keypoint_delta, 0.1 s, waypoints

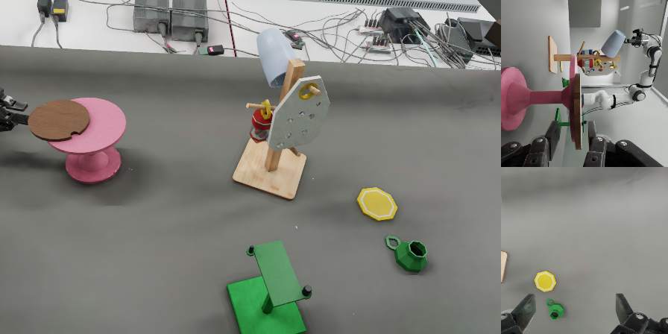R 647 328 744, -6 100 0, 100 6 0, 85. L -396 651 649, 99 -2 -15, -2 -100 1, 33. Camera 787, 11 75 65, 99 -14 0

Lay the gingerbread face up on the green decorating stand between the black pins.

L518495497501499500500508501
